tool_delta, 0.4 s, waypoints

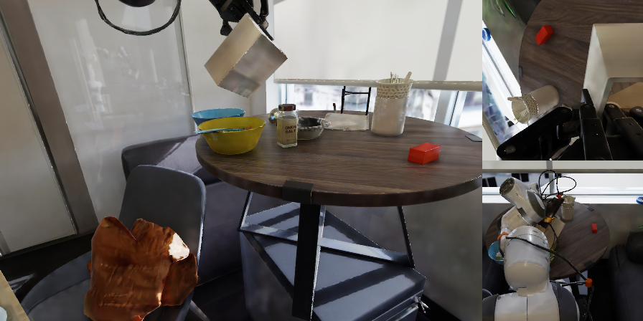R 58 -52 575, 65 75 -12, -72 66 20, 6. Camera 206, -2 36 93, 100 6 0

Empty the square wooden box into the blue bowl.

R437529459519506473494
